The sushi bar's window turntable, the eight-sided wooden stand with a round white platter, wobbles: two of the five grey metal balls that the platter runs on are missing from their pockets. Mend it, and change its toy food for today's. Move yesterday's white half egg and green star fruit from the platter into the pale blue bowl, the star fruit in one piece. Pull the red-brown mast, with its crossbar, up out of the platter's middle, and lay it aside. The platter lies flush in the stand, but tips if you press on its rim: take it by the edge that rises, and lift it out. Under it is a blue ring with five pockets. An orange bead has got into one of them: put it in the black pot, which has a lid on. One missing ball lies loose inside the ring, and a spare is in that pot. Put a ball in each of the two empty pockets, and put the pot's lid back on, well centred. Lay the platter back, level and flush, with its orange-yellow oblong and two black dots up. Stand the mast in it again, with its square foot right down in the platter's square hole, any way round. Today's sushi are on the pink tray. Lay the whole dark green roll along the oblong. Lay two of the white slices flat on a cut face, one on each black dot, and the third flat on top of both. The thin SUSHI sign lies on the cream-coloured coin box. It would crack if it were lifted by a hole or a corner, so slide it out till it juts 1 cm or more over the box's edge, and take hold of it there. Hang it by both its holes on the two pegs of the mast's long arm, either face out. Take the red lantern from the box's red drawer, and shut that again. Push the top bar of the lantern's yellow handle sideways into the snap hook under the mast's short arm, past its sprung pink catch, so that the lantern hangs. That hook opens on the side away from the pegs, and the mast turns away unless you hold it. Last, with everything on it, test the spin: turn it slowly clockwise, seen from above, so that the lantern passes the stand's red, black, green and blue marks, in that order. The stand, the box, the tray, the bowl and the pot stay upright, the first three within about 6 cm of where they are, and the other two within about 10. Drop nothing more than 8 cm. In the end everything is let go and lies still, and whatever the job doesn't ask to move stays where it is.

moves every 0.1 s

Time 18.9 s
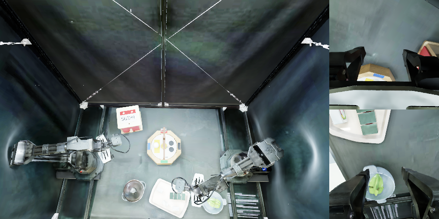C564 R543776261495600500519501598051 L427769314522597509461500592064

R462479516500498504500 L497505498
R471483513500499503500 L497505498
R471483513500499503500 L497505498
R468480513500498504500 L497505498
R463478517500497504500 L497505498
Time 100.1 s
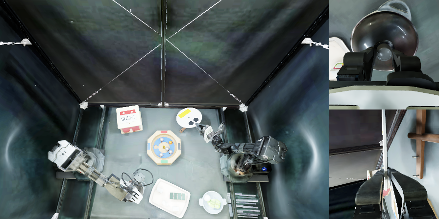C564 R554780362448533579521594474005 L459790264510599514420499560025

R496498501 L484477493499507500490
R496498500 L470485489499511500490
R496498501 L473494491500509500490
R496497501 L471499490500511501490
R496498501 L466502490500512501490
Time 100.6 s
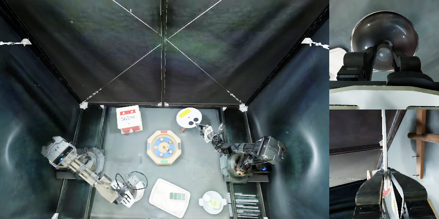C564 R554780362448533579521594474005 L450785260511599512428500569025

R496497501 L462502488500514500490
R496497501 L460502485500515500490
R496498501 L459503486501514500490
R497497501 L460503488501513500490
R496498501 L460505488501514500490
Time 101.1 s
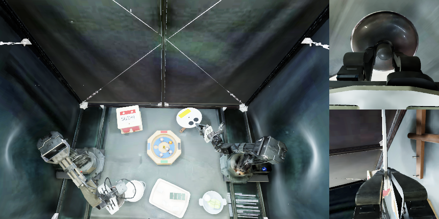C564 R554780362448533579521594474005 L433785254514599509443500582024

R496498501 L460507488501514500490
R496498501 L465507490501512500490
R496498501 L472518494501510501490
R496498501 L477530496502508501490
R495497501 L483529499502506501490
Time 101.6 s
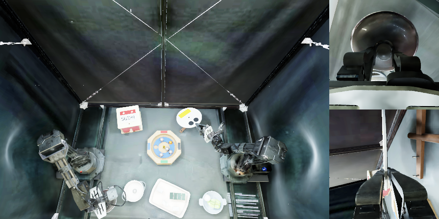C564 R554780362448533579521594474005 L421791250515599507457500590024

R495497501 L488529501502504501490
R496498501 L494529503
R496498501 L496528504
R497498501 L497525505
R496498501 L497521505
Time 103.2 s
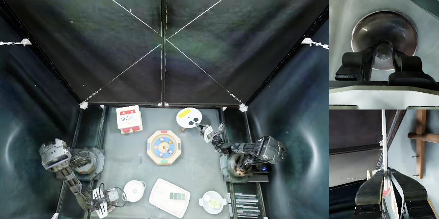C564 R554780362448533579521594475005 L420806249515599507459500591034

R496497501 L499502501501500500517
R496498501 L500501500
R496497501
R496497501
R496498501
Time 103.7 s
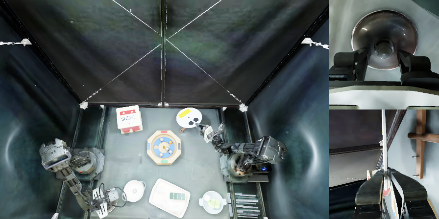C564 R554780362448533579521594475005 L420805249516598508458499591044

R496498501
R496498501 L499502501
R496498501
R496498501
R496498501
R496498501
R496498501
R496498501
R496498501
R497497501
R496497501
R497498501
R497498501
R496497501
R496498501
R496497501
R496498501
R497498501
R497498501
R497497501
R497498501
R497498502
R497498501 L507476499498502501494
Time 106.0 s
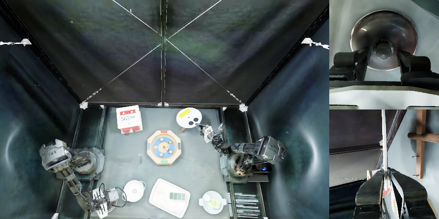C564 R554780362448533579521594475005 L420805249515599508460498591043

R496497501 L514453500498504502494
R496498501 L525457505499507504500
R497498501 L531474510501509506500
R497498501 L536486512500512507500
R497498501 L538490513499514507500
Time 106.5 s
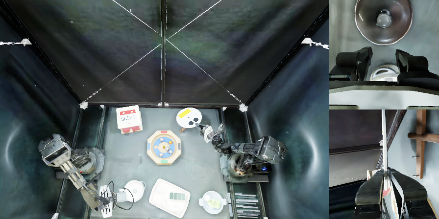C564 R554780362448533579521594475005 L431792252509599506478496597039

R497498501 L529494510499510505500
R496498501 L527495508498509504500
R497498501 L526495507497511503500
R497497502 L526495508497511503500
R497498502 L518496506498506502500
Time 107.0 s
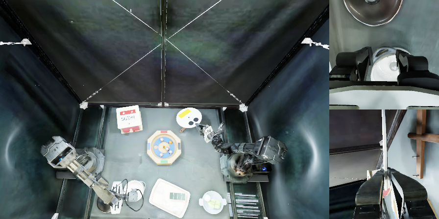C564 R554780362448533579521594475005 L442791255503600503497497600039

R496498501 L515496504498505501500
R497498501 L514496503498506501500
R496498501 L514496504498505501500
R497498501 L513496504498504501500
R496497501 L512497504498504501500
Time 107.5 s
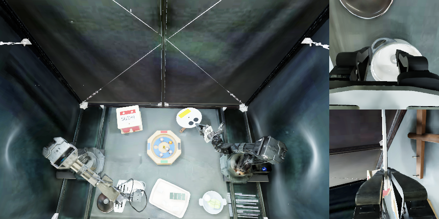C564 R554780362448533579521594475005 L446790257501600501507499600039

R497497501 L511497504498503500500
R497498502 L511497504498503500500
R496497501 L510497502498502500500
R496498501 L506498501
R496498501 L503499500500501500500
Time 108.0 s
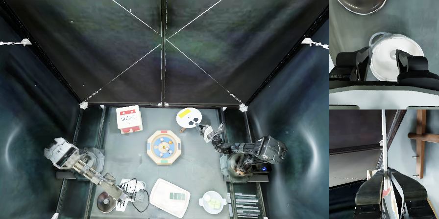C564 R554780362448533579521594475005 L449789257500600499512500599039

R497498501 L502498501
R497497501 L502498500
R496498501 L502498500
R496497501 L503497499
R497498501 L502498499
R497498501 L502498500
R497497501 L503498500
R497498501 L503498500
R497498502 L502498499
R497498501 L502498499
R497498501 L502498500
R497498501 L502498500
R497498501 L502498500
R496497502 L503498500
R497498501 L502498500
R496498501 L502498500
R496498501 L503498500
R497497501 L502498500
R497498501 L502498500
R497498501 L502498500
R497498502 L502498500
R497498501 L503498500
R497498501 L502498499
R496498501 L502498500
R497497501 L502498500
R497498501 L502498499
R497498501 L502498499
R497497501 L502498500
R497497501 L503498500
R497498501 L502498500
R497497501 L502498500
R497497501 L502498500
R497498501 L502498500
R497498501 L502498500
R497498501 L502498500
R497497502 L511500503499499498500
R497498501 L519503507498499497500
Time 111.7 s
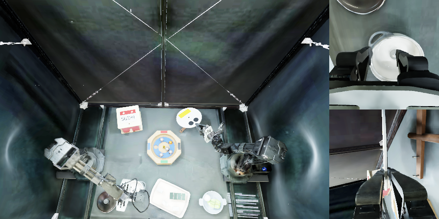C564 R554780362448533579521594475005 L450790258501600500512500599039

R497498501 L523507511498499498500
R496497501 L523508512
R497497501 L521509511
R497498501 L519510510
R497497501 L512514509500499500500
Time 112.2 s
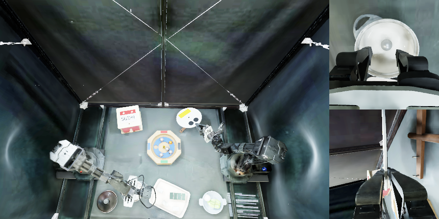C564 R554780362448533579521594475005 L458794262501600499512501599039

R496497501 L504517507
R497498501 L501519504
R497497501 L499521504
R497498501 L499520504
R496497501 L498519504
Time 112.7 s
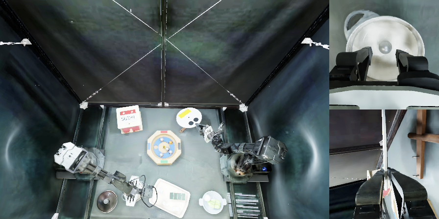C564 R554780362448533579521594475005 L459802262502600499512501599039

R496498501 L499514504
R496498501 L498511504
R497498501 L497511504
R497499501 L498510504
R497498501 L498511505
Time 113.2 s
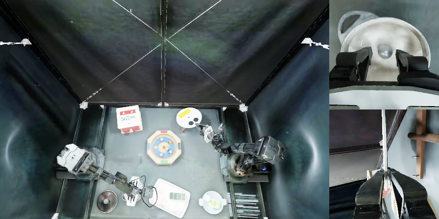C564 R554780362448533579521594475005 L459807262502600499512501599039

R496498501 L498508504
R496497501 L498505504
R496498501 L498502504
R497497501 L498502504
R496498501 L498502504
R496498501 L498501504501499501492
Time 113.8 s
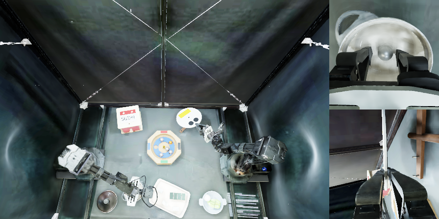C564 R554780362448533579521594475005 L459808262502600499512501599037

R496498501 L498501504501499501492
R496497501 L499500502500499501484
R497498501 L499500500500499501484
R497497501 L501499499500499500484
R497498501 L501499500500499500486
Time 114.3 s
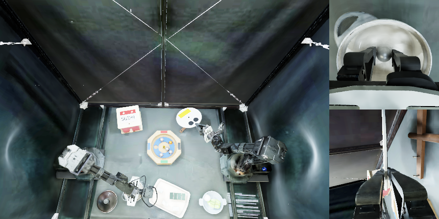C564 R554780362448533579521594475005 L459808263501600500512500599024

R497498501 L500499500500499500492
R498498501 L500499500500500500492
R498498501 L500499500499500500492
R498499501
R498498501
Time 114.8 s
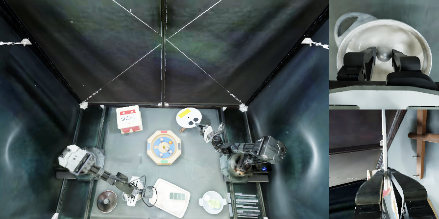C564 R554780362447533579521594475005 L459808263500600500512500599024

R497498500
R497497501
R498499501
R497497501
R497498501
R497498501
R498498501
R497498501
R497498501
R498498501
R497498500
R497498501
R498498501
R498498501
R498498501
R498498501
R498498501
R498497501
R498498501 L502486500501499499490
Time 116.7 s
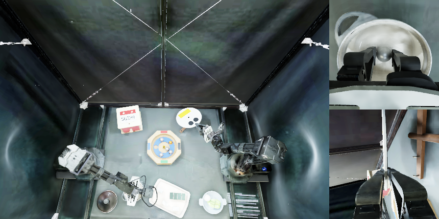C564 R554780362447533579521595475005 L459808263501600499512501599024

R498498501 L504472499500498497490
R498498501 L504464498
R498498501 L504463496
R498498501 L504465499
R498498501 L505468501
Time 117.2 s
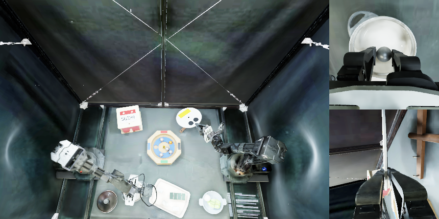C564 R554780362447533579521595475005 L459794264502600499511500599024

R498498501 L512474514500498499490
R497498500 L517482526500496499490
R497498501 L517488528500495499490
R498499500 L517493530500495499490
R498498500 L519496532500495499490
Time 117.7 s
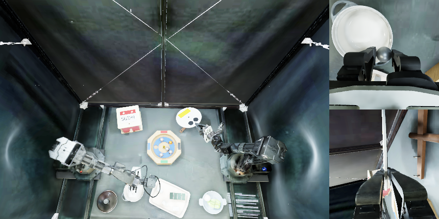C564 R554779362447532579521595475005 L464789274502600500506500600024

R499498501 L520497536500495499490
R499499501 L516498526500496500490
R498499500 L517499526500496500490
R498499500 L518501529500496500490
L514501523500497500490
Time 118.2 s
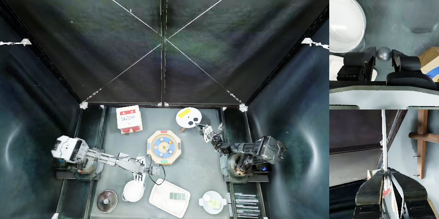C564 R554779362447532579521595475005 L470787288503600500500500600024

R498499500 L515501526500496500490
R499499501 L517501528500496500490
R499498501 L516501528501496500490
L517501531500496500490
R498499500 L519502533500497500490
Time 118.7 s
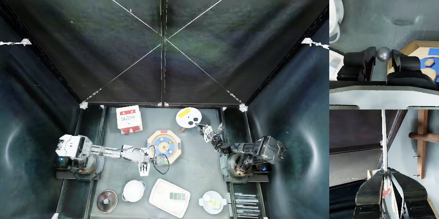C564 R553779362447532579521595475005 L476787300504600500495500600024

R498499500 L517502528
R498499500 L517503530500497500490
L519503531501498499490
L520506535500497500490
L520509538
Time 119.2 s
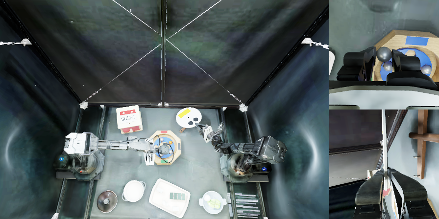C564 R553779362447532579521595475005 L482789315504600501491499600024

L519508536
L516507527
L514507520500499501490
L513509516
L511509514
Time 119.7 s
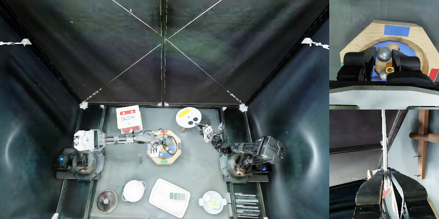C564 R553779362447532579521595476005 L487792325502600501490499600024

L509507513
L508506511
L509505509
L509505509500500500490
L508504508
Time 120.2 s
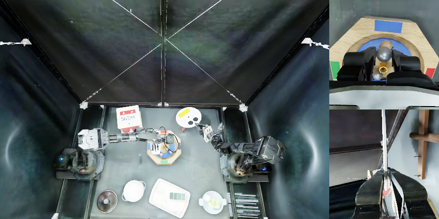C564 R553779362447532579521595476005 L489795329502600501490499600024

L506503507
L505502503
L504501500499500500490
L504501499
L504501499
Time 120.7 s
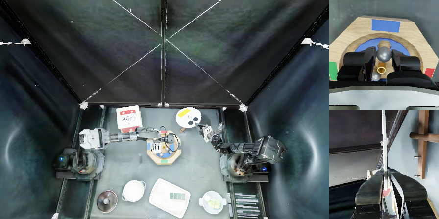C564 R553779362447532579521595476005 L489795330501600500490500600024

L504500500
L504500500
L504501500
L504500500
L504500500
L504500500
L503500500
L502501501
hold
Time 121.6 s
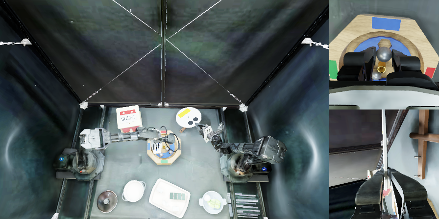C564 R553779362447532579521595476005 L490796330501600500490500600024

hold
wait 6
L498508500
L498515500500500501490
L496515500
L495516499
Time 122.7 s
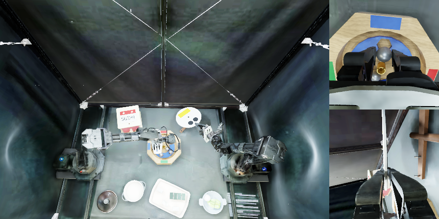C564 R553779362447532579521595476005 L491799330502600500490500600024

L494515499
L495513500
L496511500
L495510500
L495511500
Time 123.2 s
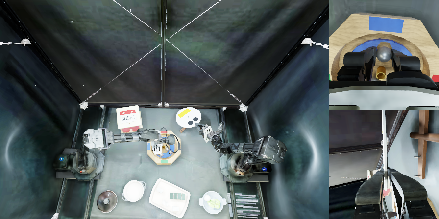C564 R553779362447532579521595476005 L491803330502600500490500600024

L495509500
L494507500
L495504499
L495504499
L495503499
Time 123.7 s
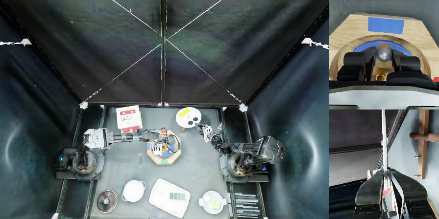C564 R553779362447532579521595476005 L491804330502600500490500600024

L495503499500500502514
L495503500501500502512
L497501499500500501507
L499499498
L499499499
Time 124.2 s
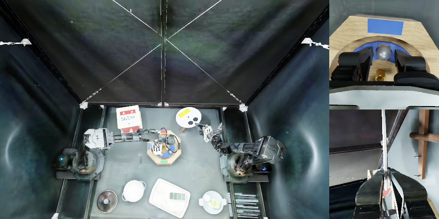C564 R553779362447532579521595476005 L490804330501600500490500600034

hold
hold
hold
L503479499501499498500
L506457500501498496500
L520456505501493493500
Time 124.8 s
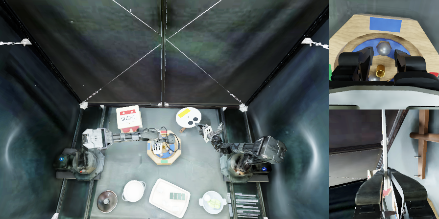C564 R553779362447532579521595476005 L491797331502600500489500599034

L532466508502488492500
L525482507501490494500
L526492508501490495500
L529497510500489495500
L527498510500490496500
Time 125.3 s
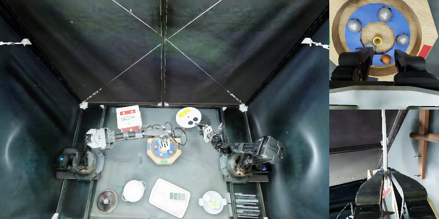C564 R553779362447532579521595476005 L504791334510599502473501596034

L523500509500491497500
L520501506500493497500
L517501505500494497500
L514501505500494498500
L511500504500495498500
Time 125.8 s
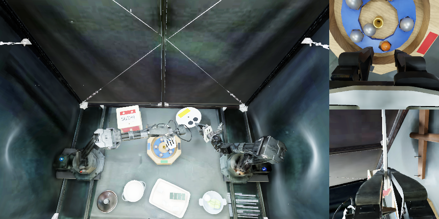C564 R553779362447532579521595476005 L512792336513599503463502593034

L509500504500496498500
L509499504501497498500
L510499503501497498500
L508499503500496498500
L505498502500498499500
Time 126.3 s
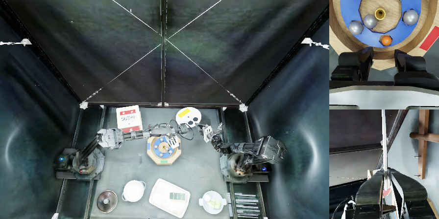C564 R553779362447532579521595476005 L515793337515599503460503591034

L502498501500500500500
L501498501
L501497501
L501497501
L501496501
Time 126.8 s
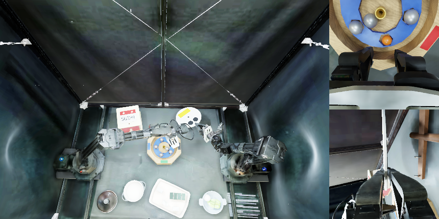C564 R553779362447532579521595476005 L515793337514599503459503591034

L501497501
L501497500
L501497501
L501497501
L501497500
L500497501
L501497501
L501496501
L501496501
L501497501
L501496501
L500497502
L500497500
L500497500
L501497501
L500497500
L501496501
L501496501
L501497501
L501497501
L501497501
L501497501
L501497501
L500497501
L500497500
L500497500
L501497500
hold
L500497500
L500497500
L500497501
L501497501
L500497500
L500497500
L500497501
L500497501
L500501500
L499503501
L498506501501499500500
L496508501
L494511500
L495511499501499502500
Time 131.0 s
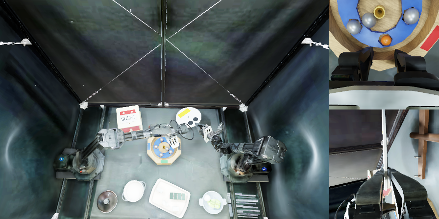C564 R553779362447532579521595476005 L516795338516599504459503591034

L495511499
L495513499
L495514499500499502500
L496513499
L496512498
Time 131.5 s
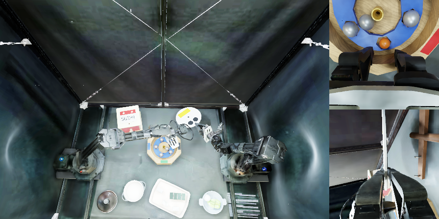C564 R553779362447532579521595476005 L515798338515599505458502591034

L496511499
L496512498
L496512498
L496512499
L496513498
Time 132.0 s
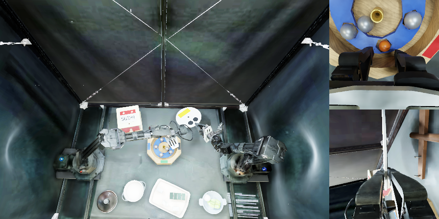C564 R553779362447532579521595476005 L515800338515599505458502591034

L496512499
L496511498
L496512499
L496512498
L495513498
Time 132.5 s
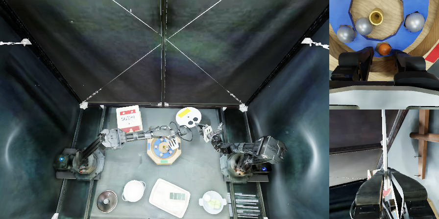C564 R553779362447532579521595476005 L515803338515599505458502591034

L496513498
L496511498
L500500500500500500500
L500500500
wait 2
L499501499500500500494
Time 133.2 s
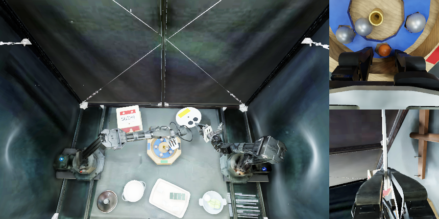C564 R553779362447532579521595476005 L515804338516599505458502591033

L500500500500500500494
L500501500500500500488
L500500500500500500488
L500500500500500500488
L499501500500500500489
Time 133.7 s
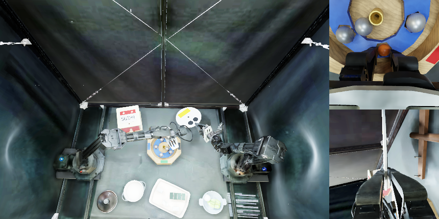C564 R553779362447532579521595476005 L516804338516599505458502591020

L499501500500500500490
L499501500500500500494
L499501500500500501494
L499501500500500500494
L499502499500500500504
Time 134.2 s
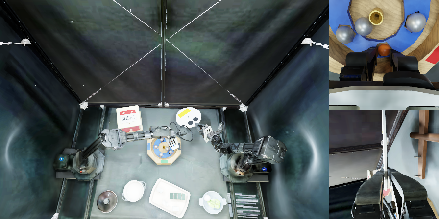C564 R553779362447532579521595476005 L516804338516599505458502591019

L499502499
hold
L498502499
L498502499
L498501499
L497502499
L498501499
L498502499
L498502499
L498501499
L497502500
L497502499
L498502499
L498501499
L498501500
L498501499
hold
L497502499
L497502499
L498502499
L498501500
L498502499
L498502499
L499492500
L500483500
L501469499
